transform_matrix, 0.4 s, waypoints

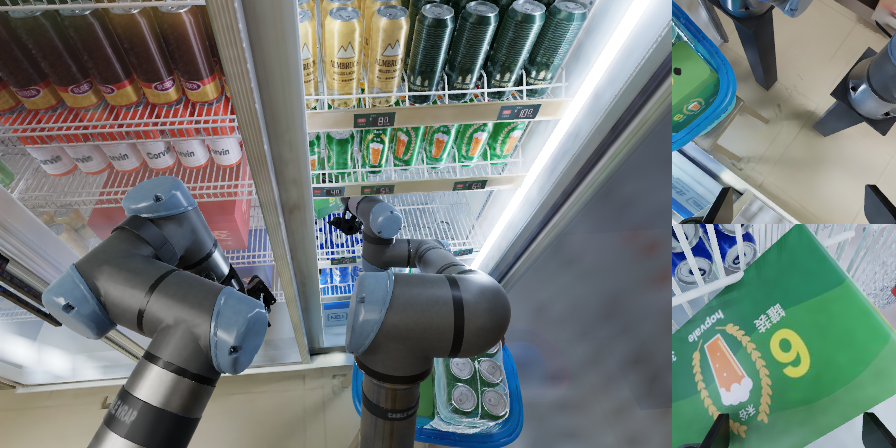R 816 -4 104, 81 39 -43, -14 85 50, 88. L 281 158 270, -26 -20 -94, -64 76 1, 87. Camera 73 2 890, 60 0 -80, -1 -100 0
right matrix: -0.563 -0.138 0.815 0.816 0.348 0.855 0.386 -0.004 -0.750 0.501 -0.433 0.104; gripper: 0.088
left matrix: -0.720 -0.644 -0.257 0.281 -0.611 0.765 -0.202 0.158 0.327 0.011 -0.945 0.270; gripper: 0.087

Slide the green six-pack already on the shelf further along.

right matrix: -0.556 -0.116 0.823 0.847 0.362 0.858 0.365 0.004 -0.748 0.501 -0.435 0.109
left matrix: -0.779 -0.553 -0.294 0.274 -0.512 0.833 -0.211 0.155 0.362 -0.014 -0.932 0.266
